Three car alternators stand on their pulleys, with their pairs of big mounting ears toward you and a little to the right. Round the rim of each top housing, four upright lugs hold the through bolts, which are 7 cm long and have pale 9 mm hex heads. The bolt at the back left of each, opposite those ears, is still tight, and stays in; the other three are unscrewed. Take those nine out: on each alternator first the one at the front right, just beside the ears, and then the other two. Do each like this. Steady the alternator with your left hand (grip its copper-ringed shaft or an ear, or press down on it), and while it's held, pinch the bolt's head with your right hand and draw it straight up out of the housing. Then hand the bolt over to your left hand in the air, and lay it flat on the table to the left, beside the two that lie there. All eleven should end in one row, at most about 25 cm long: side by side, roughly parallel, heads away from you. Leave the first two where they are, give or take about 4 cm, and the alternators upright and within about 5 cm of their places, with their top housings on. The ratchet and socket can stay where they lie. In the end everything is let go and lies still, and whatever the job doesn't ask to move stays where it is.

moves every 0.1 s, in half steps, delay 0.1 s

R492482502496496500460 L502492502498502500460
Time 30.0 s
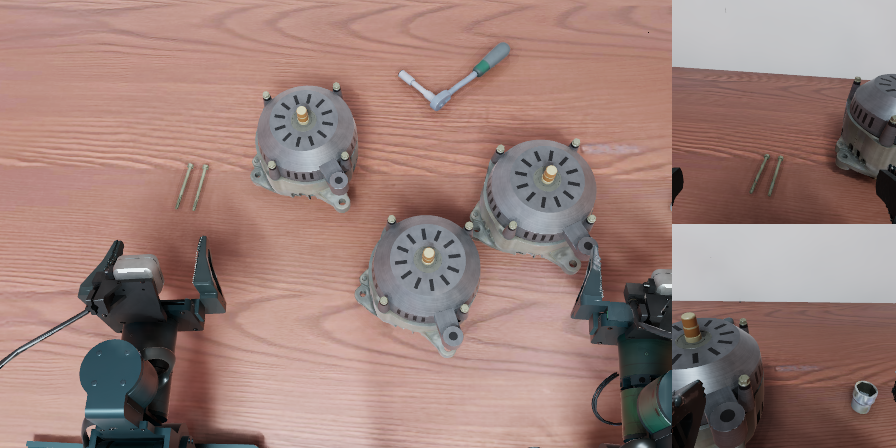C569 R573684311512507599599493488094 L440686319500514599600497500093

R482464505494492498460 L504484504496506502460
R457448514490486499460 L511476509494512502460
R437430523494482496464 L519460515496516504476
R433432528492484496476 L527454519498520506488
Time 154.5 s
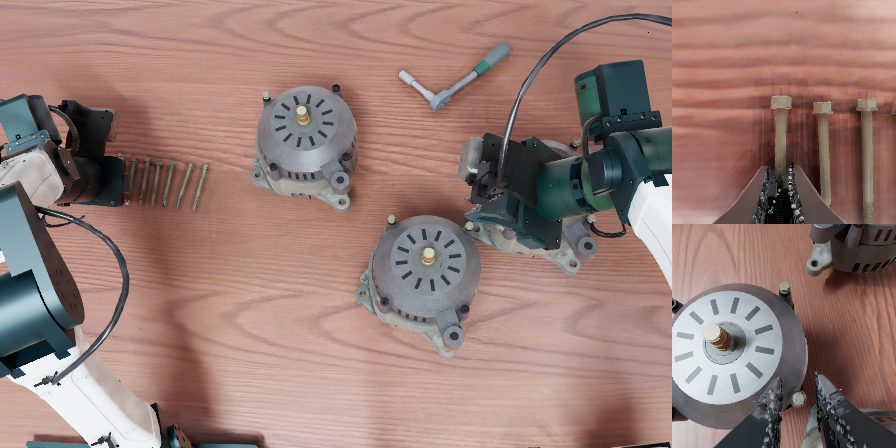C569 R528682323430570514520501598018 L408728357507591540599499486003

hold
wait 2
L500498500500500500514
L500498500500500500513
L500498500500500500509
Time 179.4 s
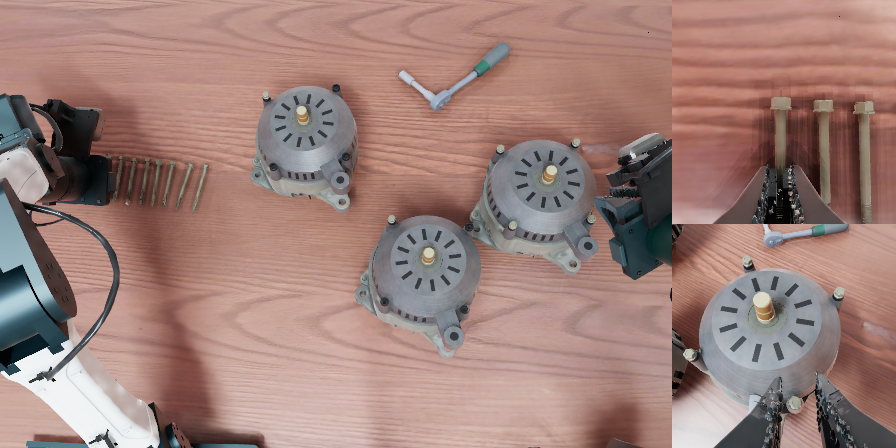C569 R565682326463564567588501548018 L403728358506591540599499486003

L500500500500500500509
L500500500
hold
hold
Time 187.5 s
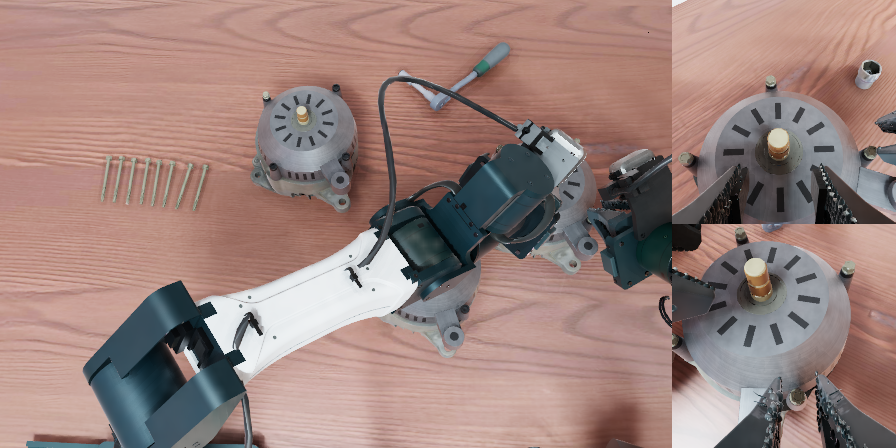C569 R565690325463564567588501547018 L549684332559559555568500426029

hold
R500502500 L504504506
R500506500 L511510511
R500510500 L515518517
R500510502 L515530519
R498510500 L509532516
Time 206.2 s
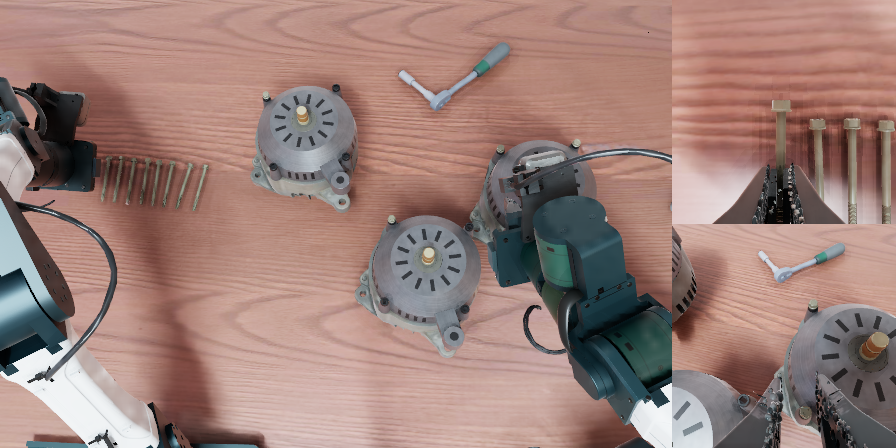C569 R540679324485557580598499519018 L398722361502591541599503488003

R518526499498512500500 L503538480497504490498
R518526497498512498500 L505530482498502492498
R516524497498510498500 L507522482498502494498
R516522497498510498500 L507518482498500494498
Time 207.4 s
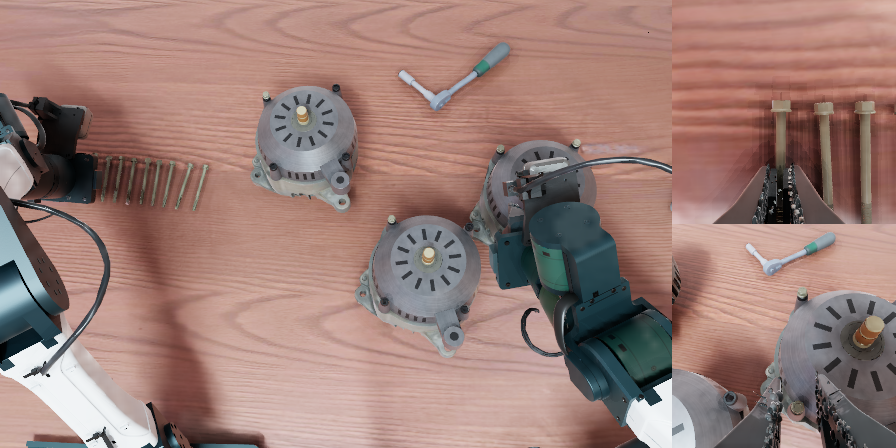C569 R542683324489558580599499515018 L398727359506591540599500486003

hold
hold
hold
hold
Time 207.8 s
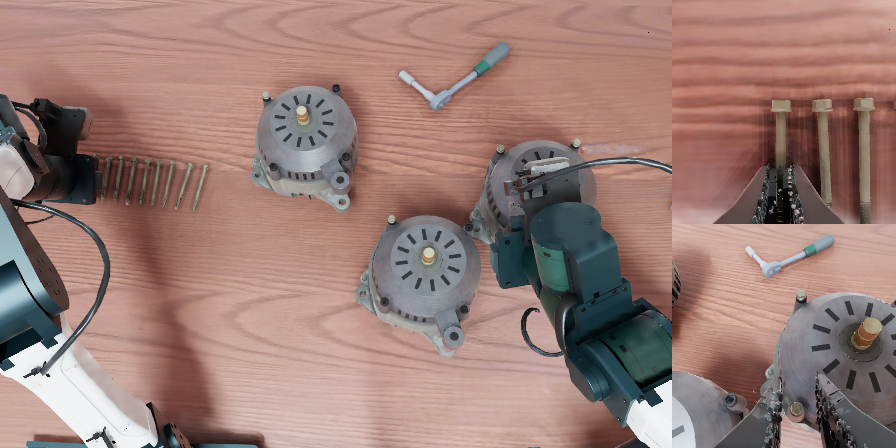C569 R542682324489558581599499514018 L398728358506591540599499486003

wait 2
L500500500500500500514
L500498502500500500513
L500498502500500500509
hold
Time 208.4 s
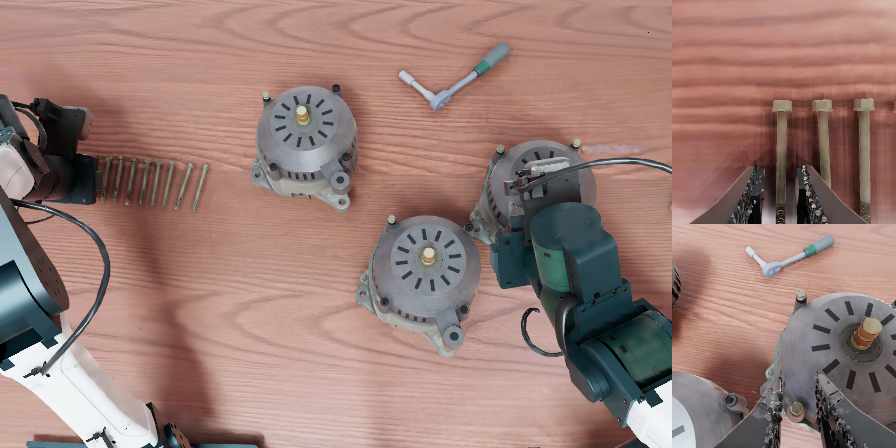C569 R542682324489558581599499514018 L398728358506591540599499486014

hold
hold
L500482502
L500464500
L498432502
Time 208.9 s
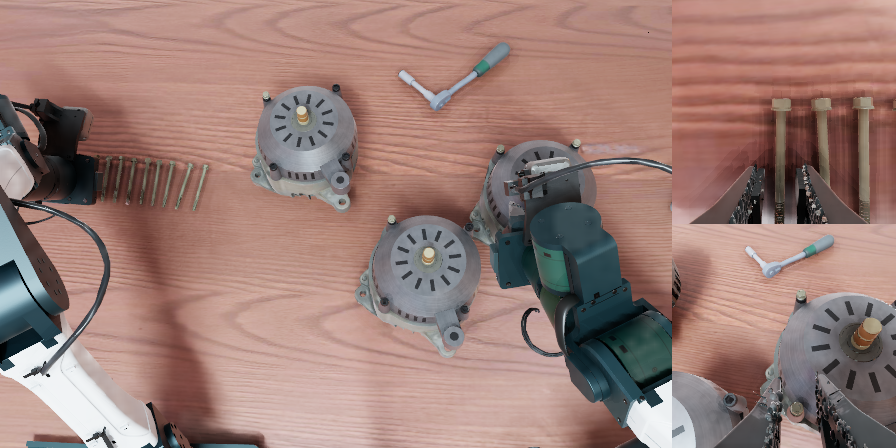C569 R542682324489558581599499514018 L398728358506592540599499486014

L497402510
L491376521512500505500
L487388527516500507500
L507396522516508505500
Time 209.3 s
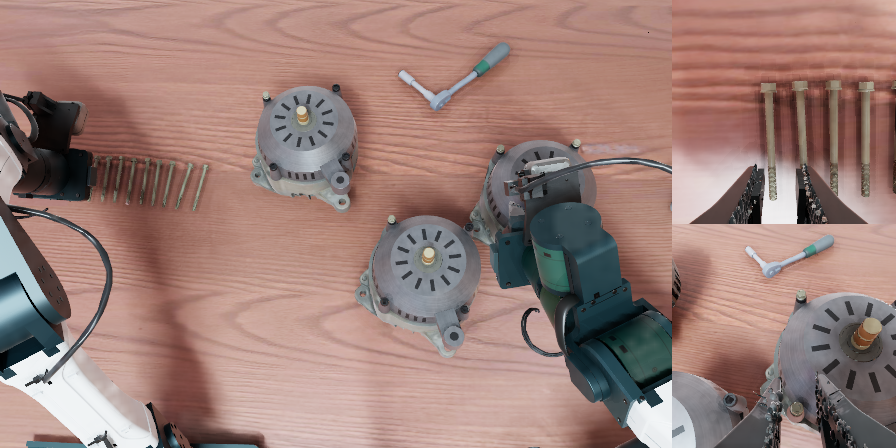C569 R542682324489558581599499514018 L400722356509594534599495486014

L529404510512514499500
L544396508514520497500
L533404516518516501500
L549408519520522499515
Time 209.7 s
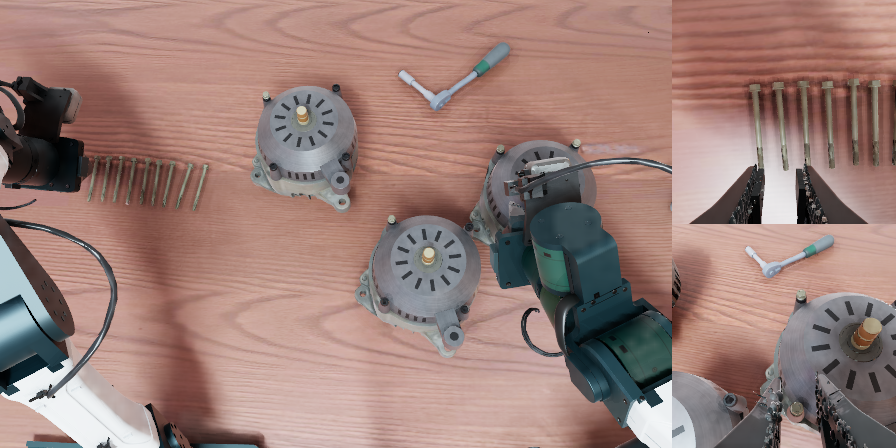C569 R542682324489558581599499514018 L402711355512593535598493483014

L569416512516528495515
L583416508516534493508
L565422513518528497500
L567424512520528495500
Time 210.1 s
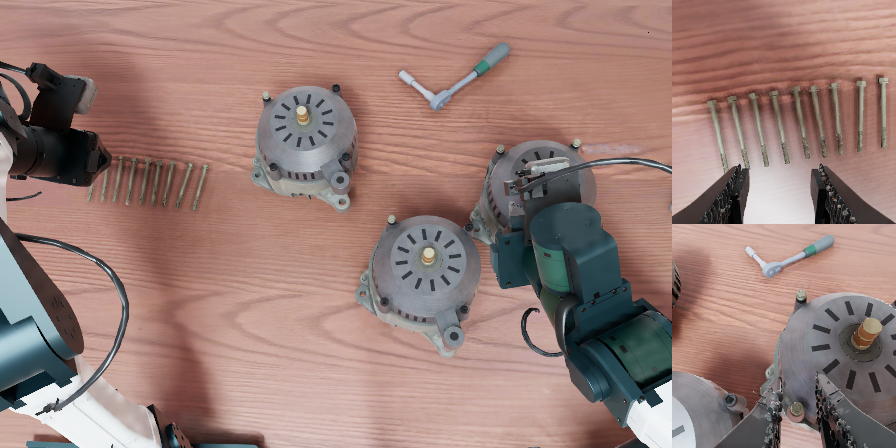C569 R542682324489558581599499514018 L411704354520591536596490472029

L575428508518530493500
L590426505518534491500
L569432508518528495500
L571432508520528495500
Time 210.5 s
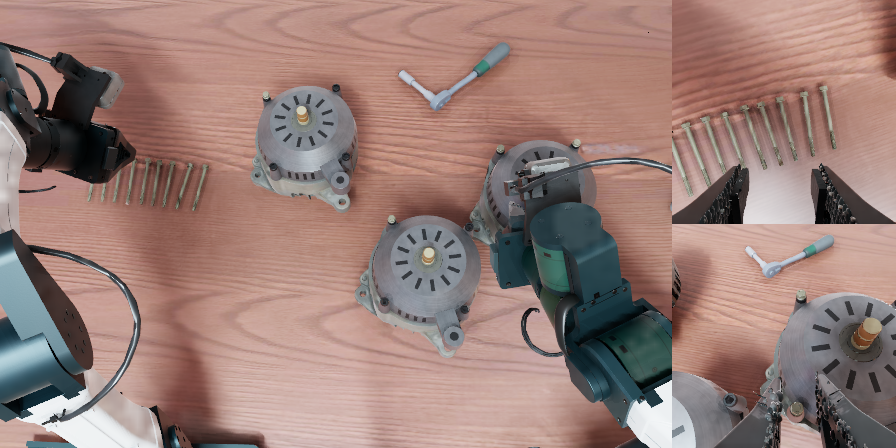C569 R542682324489558581599499514018 L422697354531588536589486457029

L576436504518530493500
L594434499518534491500
L572440502518526493500
L572440502518526493500
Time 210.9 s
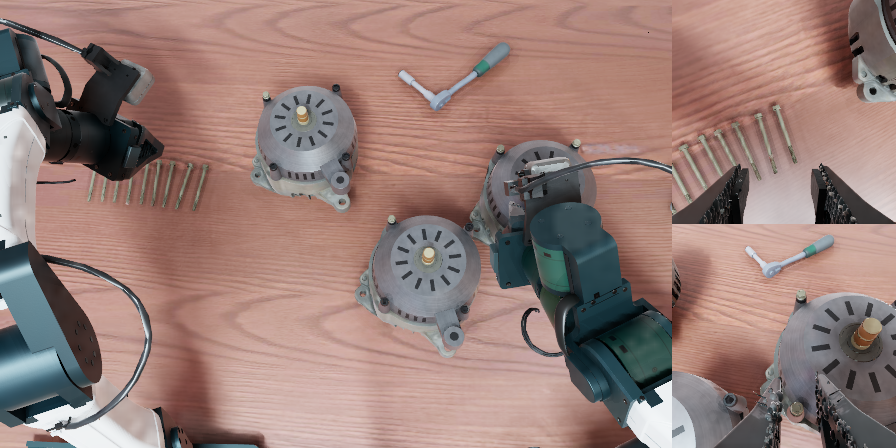C569 R542682324489558581599499514018 L433693353539585534582484445029

L580444498516528491500
L596442495517534489500
L576444498518526491500
L574444496516526491500
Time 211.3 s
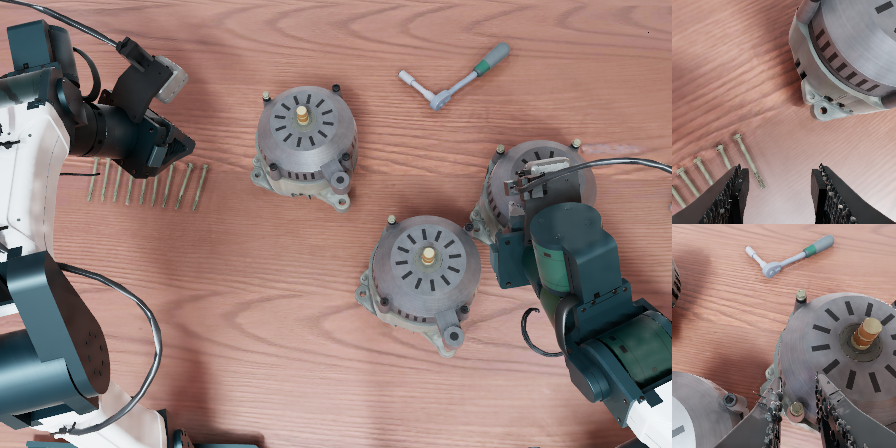C569 R542682324489558581599499514018 L444690353548582531573483434029

L582446494515528489500
L598446493515532487500
L578448496515526489500
L576448496515526489500
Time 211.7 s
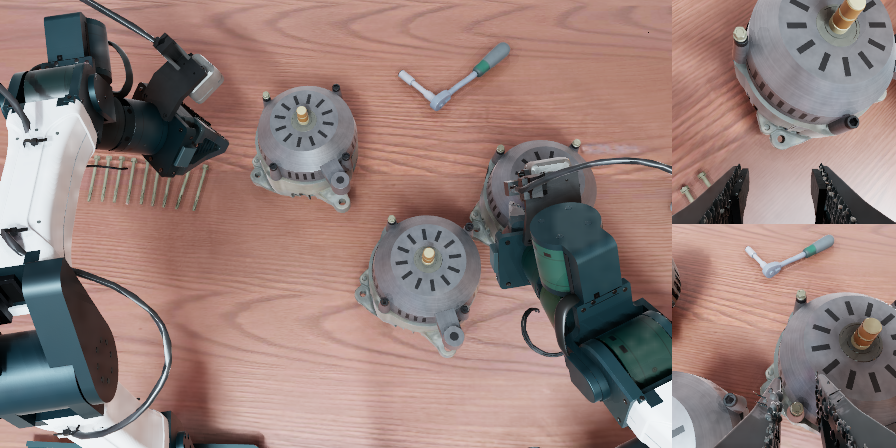C569 R542682324489558581599499514018 L455688352555579527564481426029

L582448494515528489500
L598448491515532487500
L580454492513526489500
L578460492513524489500
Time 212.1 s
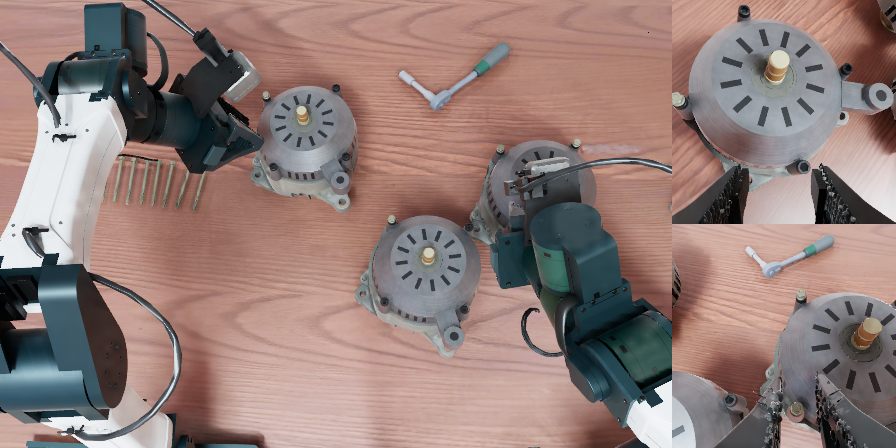C569 R542682324489558581599499514018 L468684350562575521551482416029

L582462494513526487500
L598460493513532485500
L578464498511526487500
R500502500 L578472498511526487500
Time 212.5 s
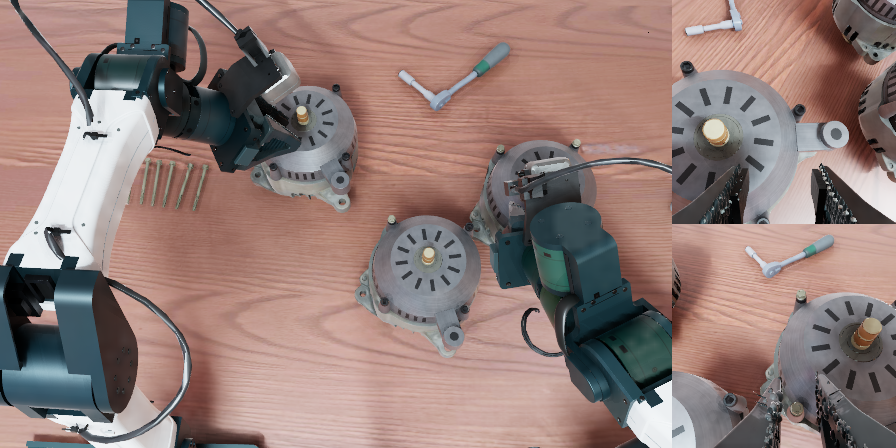C569 R542682324489558581599499514018 L480682348568571515539482409029

L584476495511528487500
R500504498 L598474493511532485500
L580474494509526487500
R500506500 L580474494509526487500
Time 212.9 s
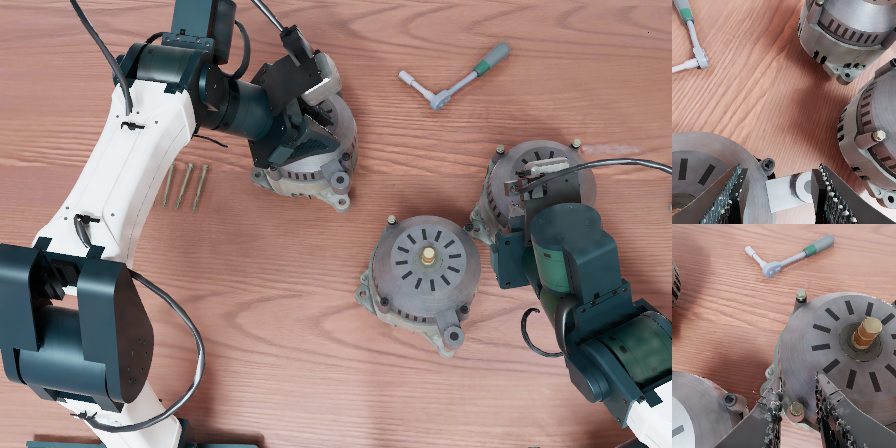C569 R542683324489558581599499514018 L492681347573568507525483405029

R500506500 L586474495511528487500
R500510500 L600476491511532485500
R500508498 L580478492509526487500
R500510498 L578478490509526485500
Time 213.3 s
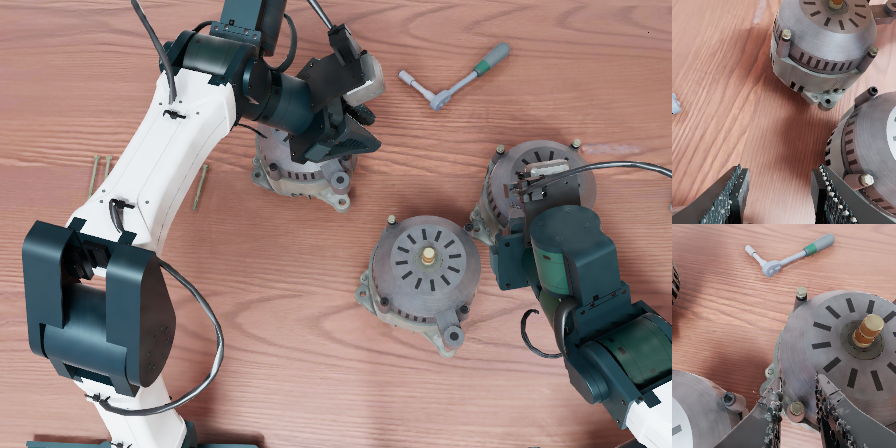C569 R542683324489557581599499514018 L503680346576565500513485402029

R500514500 L584478491511526485500
R500516500 L597480487511532485500
R500514498 L581482486507526488500
R500514498 L579484484507526488500
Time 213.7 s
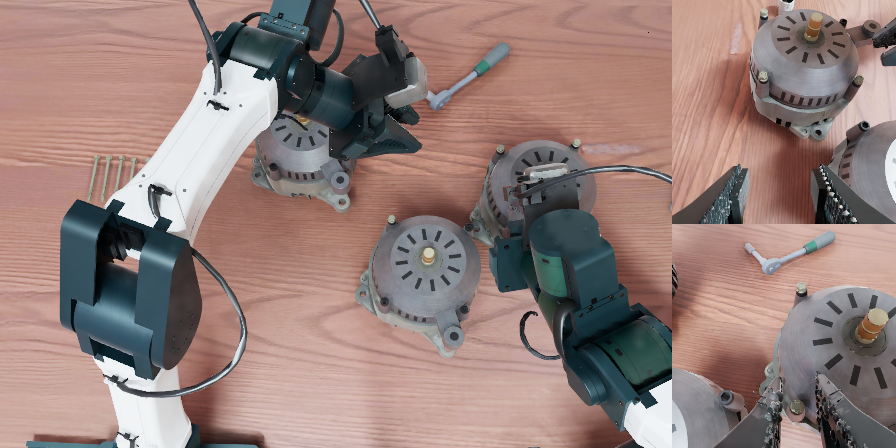C569 R542685324489557581599499514018 L516680345579561491498488401029

R500514500 L581484484507528486500
R500518500 L595488479507532486500
R500516500 L577490478505526488500
R500516498 L571494476505524488500
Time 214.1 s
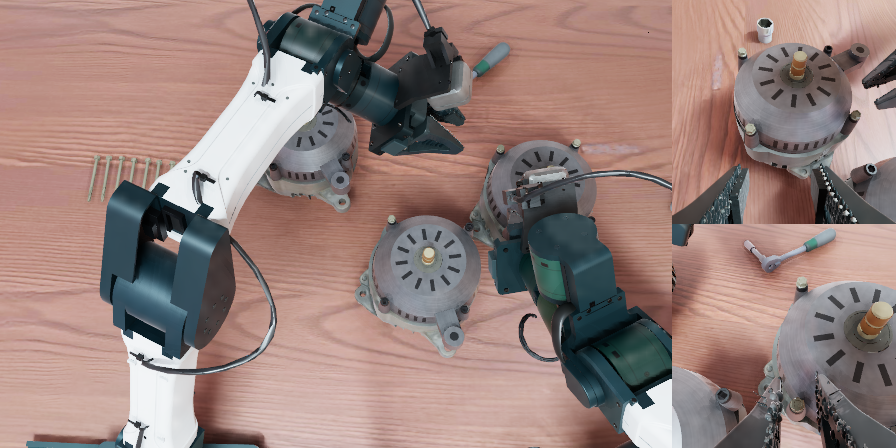C569 R542687324489557582599499514018 L527680344580557484486492401029

R500512500 L565492478505522488500
R500512500 L567494480505522488500
R498512500 L561496479503520490500
R500512500 L551494479504518492500
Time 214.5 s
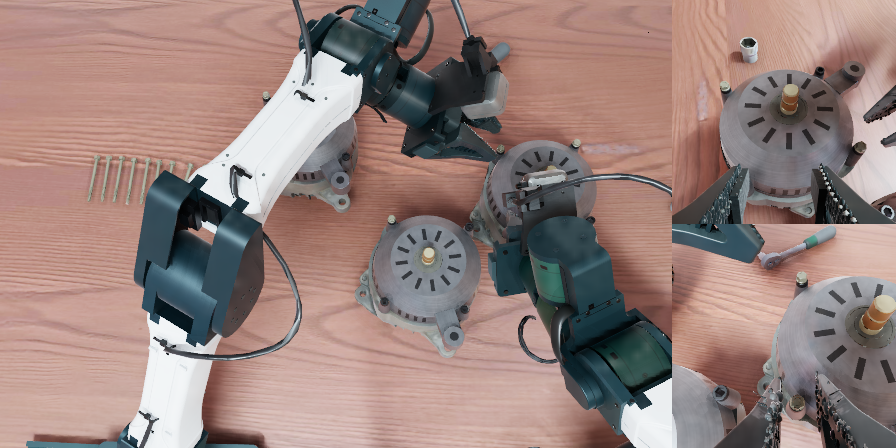C569 R542688324489557582599500514018 L538682342580554476474495404029

R500512500 L539490482502514494500
R498510500 L533490484504512494500
R498510500 L529494484502512494500
R498510500 L529496482502510494500
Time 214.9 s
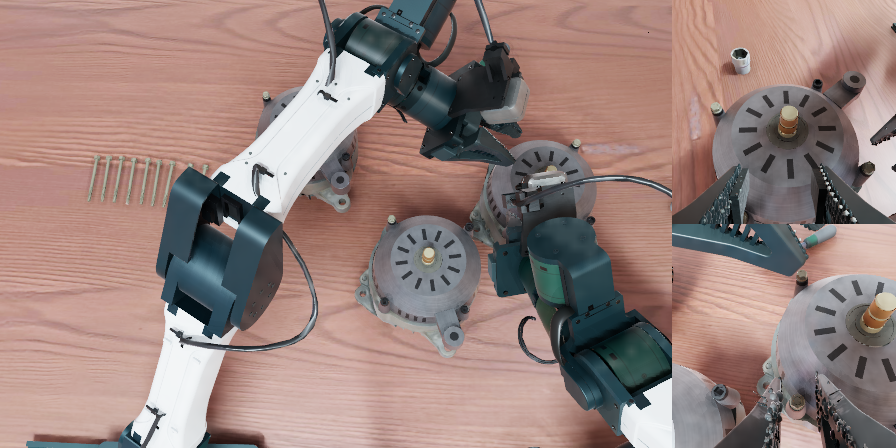C569 R542688324489556582599500514018 L543683341580553472469497405029

R500510500 L529496482502510494500
R500508500 L529496482502510494500
R500504500 L529496484502510494500
L523494487502508494500
